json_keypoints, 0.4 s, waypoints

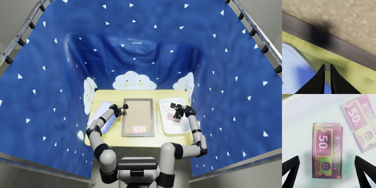R 504 -337 93, 14 40 -90, 94 -35 -1, 82. L 528 181 37, 6 -15 -99, -91 -41 1, 8. Camera -112 -25 1343, 56 0 -83, -2 -100 -1
{"right": {"points": [486.5, -385.5, 201.4, 456.0, -319.6, 93.1, 551.5, -355.3, 92.4]}, "left": {"points": [521.5, 199.2, 155.6, 515.5, 175.1, 37.4, 541.1, 186.7, 37.0]}}

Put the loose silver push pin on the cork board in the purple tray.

{"right": {"points": [486.4, -385.7, 201.2, 455.6, -319.7, 92.9, 551.7, -355.6, 92.3]}, "left": {"points": [532.3, 249.8, 154.6, 529.3, 226.8, 36.3, 550.7, 236.3, 36.2]}}
